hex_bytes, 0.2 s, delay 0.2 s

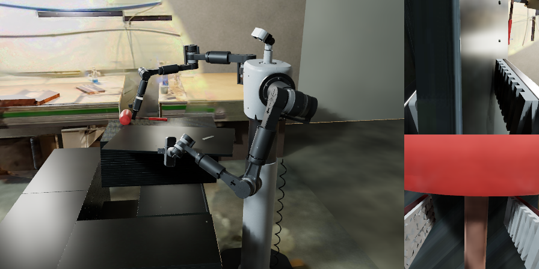R -443 681 2210, -33 94 -3, -11 0 99, 55. L -186 722 1726, -25 34 90, 4 -93 36, 34. Camera 1031, 0 34 94, 100 0 0

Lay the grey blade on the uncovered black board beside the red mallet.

8097C26218008008004C1800800800800800800FFF
